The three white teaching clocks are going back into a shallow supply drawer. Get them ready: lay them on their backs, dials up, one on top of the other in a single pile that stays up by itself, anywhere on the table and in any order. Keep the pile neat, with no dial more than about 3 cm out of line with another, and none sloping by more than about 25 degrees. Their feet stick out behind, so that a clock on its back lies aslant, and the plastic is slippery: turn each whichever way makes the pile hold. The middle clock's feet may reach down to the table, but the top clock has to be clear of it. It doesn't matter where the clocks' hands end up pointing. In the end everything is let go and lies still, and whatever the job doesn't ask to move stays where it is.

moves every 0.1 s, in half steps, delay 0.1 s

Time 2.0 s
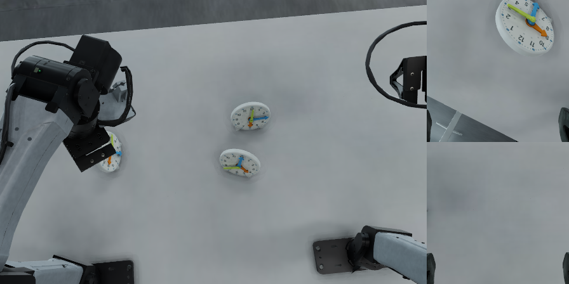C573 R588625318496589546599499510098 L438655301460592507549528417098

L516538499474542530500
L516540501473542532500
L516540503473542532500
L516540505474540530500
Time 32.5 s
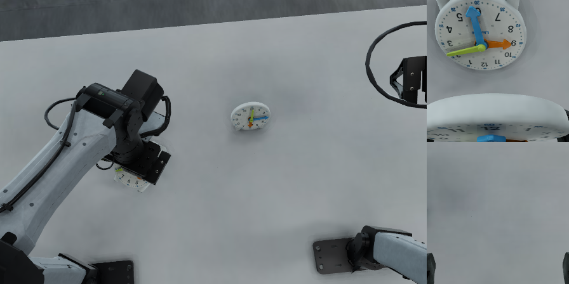C573 R588625318496589546599499510098 L462676290493599487591501459092

L490506523496502504490
L492504523496502502490
L492504523496500502490
L492504523496500504490
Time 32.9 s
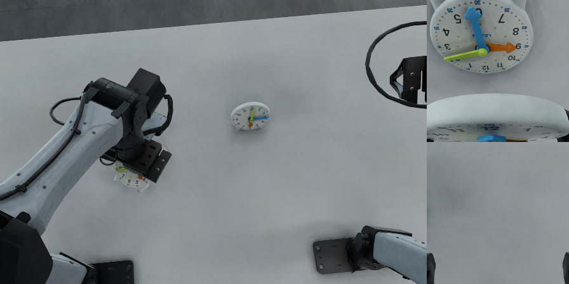C573 R588625318496589546599499510098 L461679291491598482591501459092

L492502523
L494496522
L494492522
L494490522
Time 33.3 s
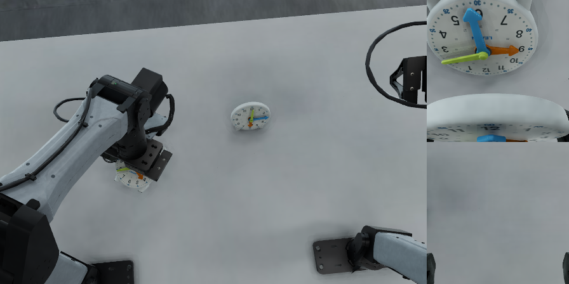C573 R588625318496589546599499510098 L461681291489597479591501459092

L494490522
L494490522
L495492516
L495496510
L496498506
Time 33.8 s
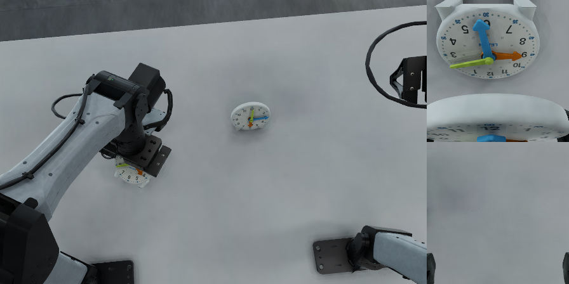C573 R588625318496589546599499510098 L461680293490598480591501459092

L498500504
hold
hold
hold
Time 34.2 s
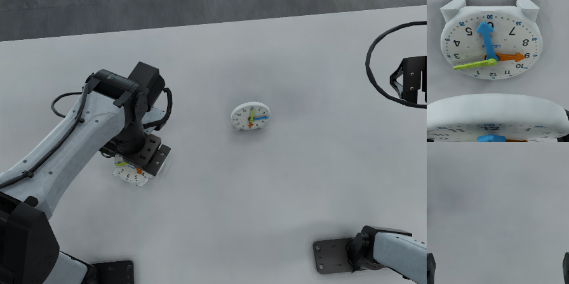C573 R588625318496589546599499510098 L460679294490598481591501459092

L498514502496500502490
L496528502490500503490
L496538502488500505490
L498538504490500503490
L502524504
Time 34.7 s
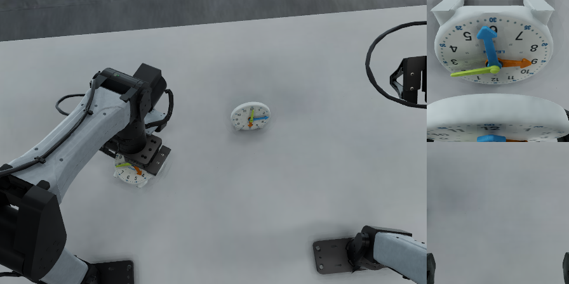C573 R588625318496589546599499510098 L459684293487596474591501459092

L502520504498500502490
L502520504498500502490
L502520504
L504520502498500500490
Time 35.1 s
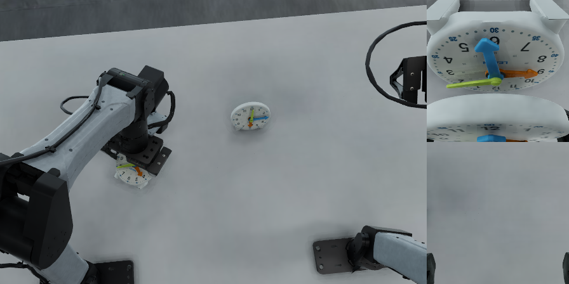C573 R588625318496589546599499510098 L459687293486595471591501458092

L504518502498500500490
L502516500
L502516500496500500490
L502516500
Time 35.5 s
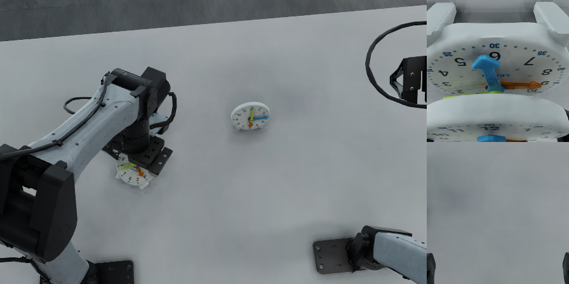C573 R588625318496589546599499510098 L459689294485594470591501458092

L504514502
L504508502
L504506502
L504504502
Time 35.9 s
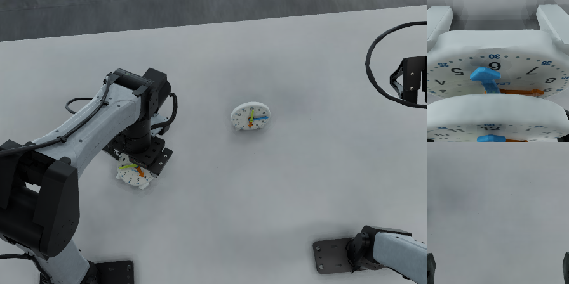C573 R588625318496589546599499510098 L459691294485594469591501458092

L504504502
L502504500
hold
hold
L500502496
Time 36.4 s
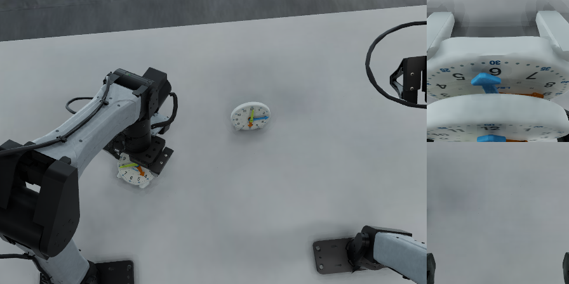C573 R588625318496589546599499510098 L459691294485594469591501458092

hold
hold
L498502496
L498502496
L498502496
L498502496
L498502496
L498502496
L498502496
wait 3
L500500500500500502514
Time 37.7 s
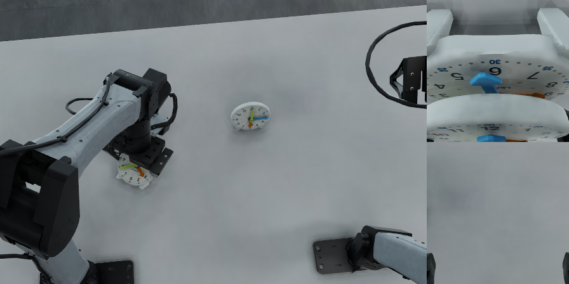C573 R588625318496589546599499510098 L459691294485594469591501458092

L500500500500500502506
hold
hold
hold
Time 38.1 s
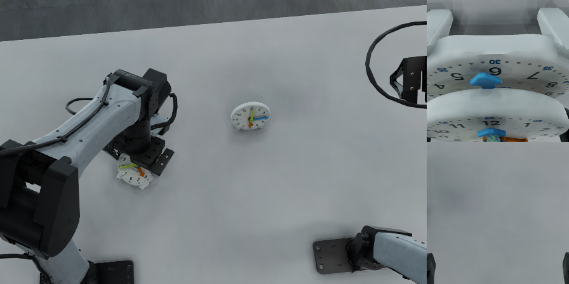C573 R588625318496589546599499510098 L459691294485594469591501458097

hold
L502488500502500498500
L502478500504500498500
L502462500508500497500
L500446500514500495500
L502422500523500490500
L500406498529500488500
L520414502537496487500
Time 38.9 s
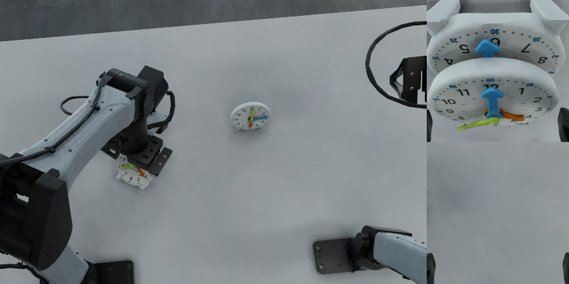C573 R588625318496589546599499510098 L459685294487596474591501458097

L540430507543492487500
L561452511545486490500
L573466512545482492500
L575476514545478494500
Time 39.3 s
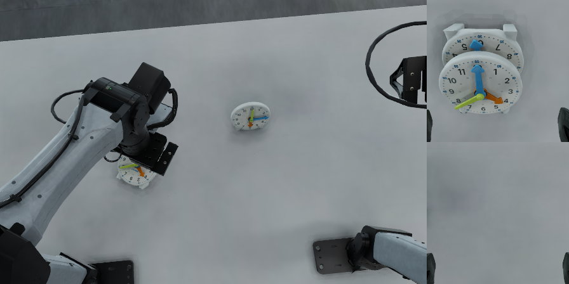C573 R588625318496589546599499510098 L467675296495600497592503461097

L571478518547474494500
L569478520549472494500
L567476521549472494500
L566474523551472494500
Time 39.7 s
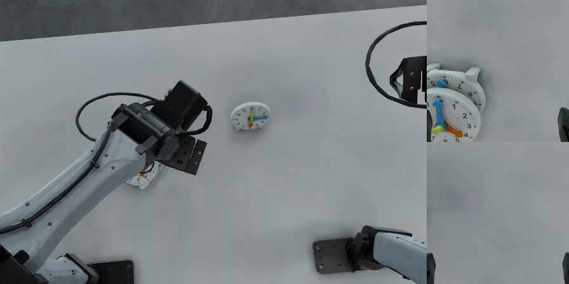C573 R588625318496589546599499510098 L482675300499598521595507469097

L566474525553470492500
L564478527551470494500
L560482527550470496500
L560490531550470496500
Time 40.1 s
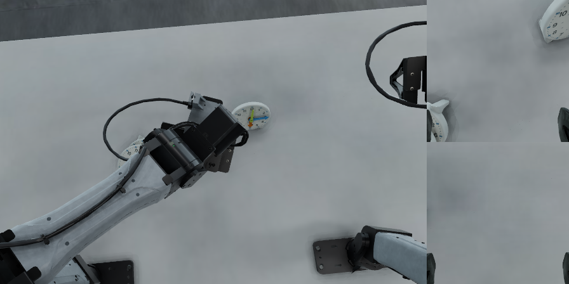C573 R588625318496589546599499510098 L496672304502589546598507480097

L564486533552470496500
L563482535552470496500
L567474537555470494500
L547462534543478491500
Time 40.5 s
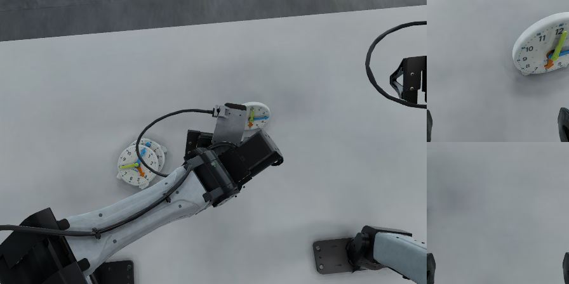C573 R588625318496589546599499510098 L508675307498576565599509492097

L542458531541480491500
L542460531539482491500
L548466528539484491500
L537472517531486494500
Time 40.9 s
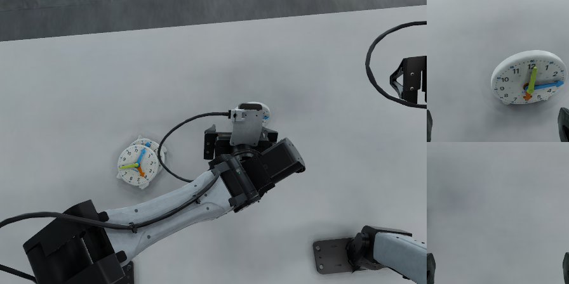C573 R588625318496589546599499510098 L516674312495563577600506502097

L527474518524488496500
L524476522523490494500
L522480520521492494500
L519484516516494495500
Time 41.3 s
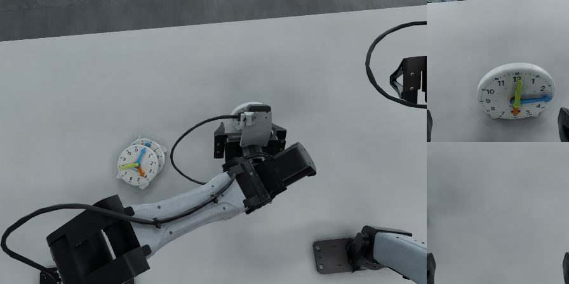C573 R588625318496589546599499510098 L520675314492556583600505507097

L519484514514496497500
L519482514514496495500
L519482514514496497500
L517482509512496497500
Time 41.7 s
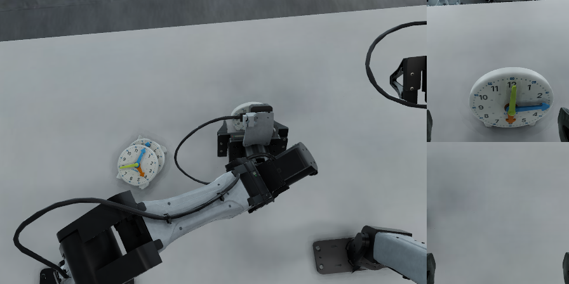C573 R588625318496589546599499510098 L521677316491552585600503509097

L515478507510498499500
L514474505508498497500
L514472505508498497500
L514472505508498497500
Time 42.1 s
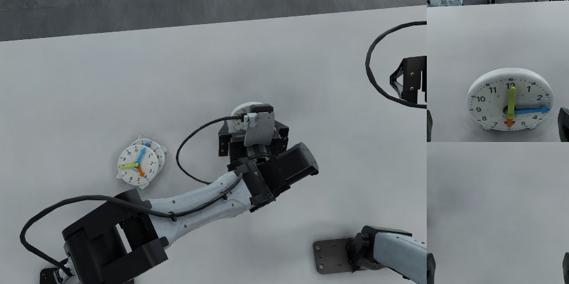C573 R588625318496589546599499510098 L521678317490551585599503510097

L512474503508500497500
L510480501506500498500
L506488498
L504490500
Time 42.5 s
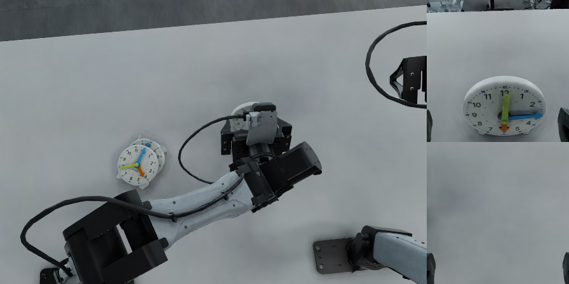C573 R588625318496589546599499510098 L523675318490549587599501510097

hold
hold
hold
L501504512
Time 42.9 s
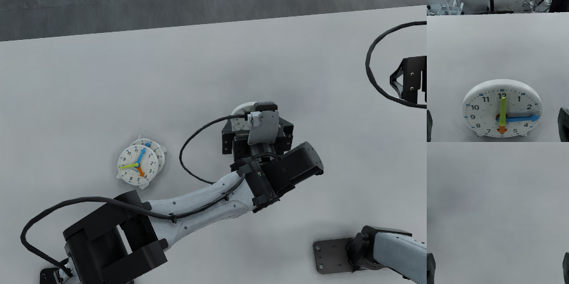C573 R588625318496589546599499510098 L523675318490548587599502510097

L504510524498502500500
L505514535496502500500
L503522542494502502500
L498526548494500502500
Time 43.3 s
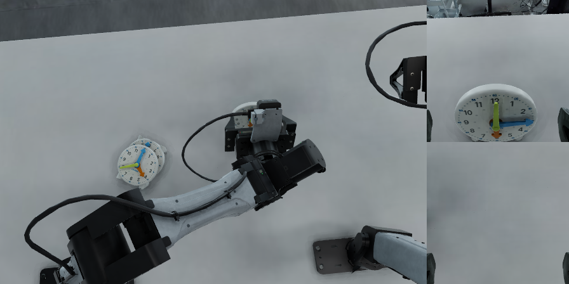C573 R588625318496589546599499510098 L525675320491547588600502509097

L498528548494502500500
L499534538494502500500
L497540532494502500500
L497546518
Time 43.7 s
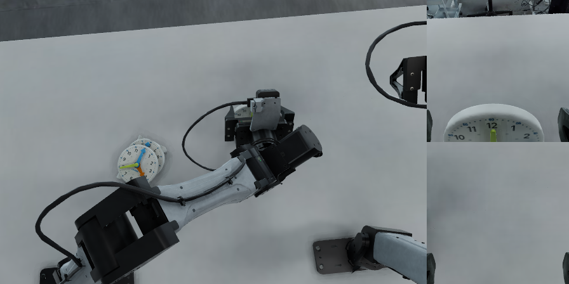C573 R588625318496589546599499510098 L525678326491548587600503509097

L497546508
L494538504
L490542497494500502500
L489544493494500502500
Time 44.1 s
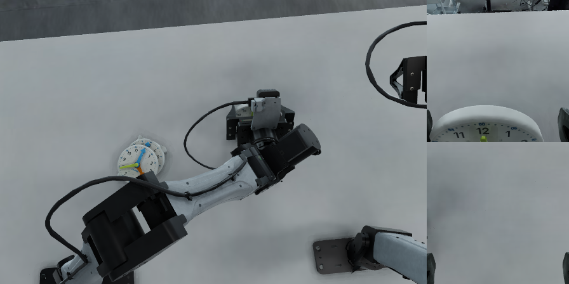C573 R588625318496589546599499510098 L526681327492548587600501509097

L489548491494500502500
L487550489494500504500
L485552487494500504500
L485550485494500504500
